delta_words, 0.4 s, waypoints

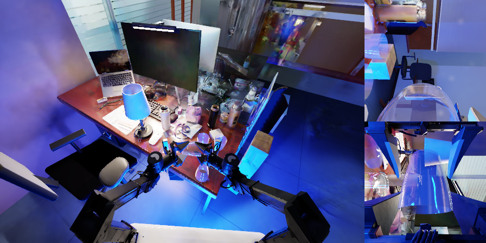R 69 630 412, -76 1 65, 0 -100 0, 73. L 23 632 414, 79 1 62, 0 -100 1, 87. Camera 846, 0 73 69, 100 0 0

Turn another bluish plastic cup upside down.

R right 0 tipaway 0 close 23 L right 2 up 1 away 2 tipaway 0 open 1
